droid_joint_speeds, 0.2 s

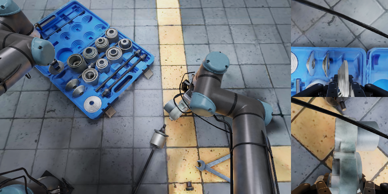R joints 100 -53 74 -111 -90 26, 684 -42 103, 0 1 -100, 27 96 1, 57. L joints 106 -80 101 -110 -93 26, 477 570 178, -1 -5 -100, 17 98 -5, 20. Camera 322 -9 849, 33 20 -93, 51 -86 0

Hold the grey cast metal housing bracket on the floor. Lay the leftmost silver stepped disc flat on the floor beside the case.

[0.13, 0.25, -0.32, 0.08, 0.00, 0.13, 0.80, -0.30, -0.14, 0.21, 0.08, -0.49, -0.27, 1.00]
